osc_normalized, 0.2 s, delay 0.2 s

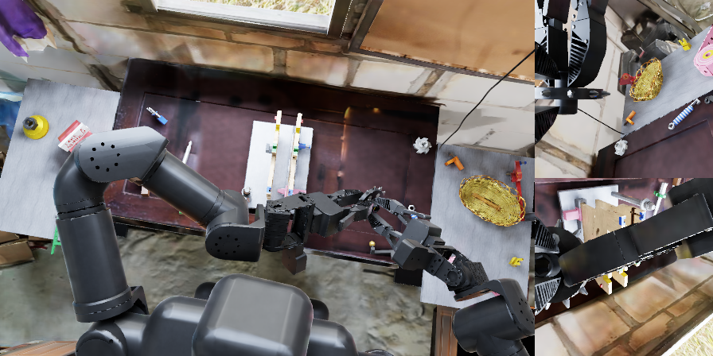R 325 -217 318, 51 64 -57, 85 -28 44, 23. L 334 -185 331, 42 -76 -50, 50 65 -56, 25. Camera 148 -8 1376, 19 3 -98, 16 -99 0

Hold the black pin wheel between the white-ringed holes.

[0.000, 0.000, 0.000, 0.000, 0.000, 0.000, 1.00, 0.000, 0.000, 0.000, 0.000, 0.000, 0.000, 1.00]
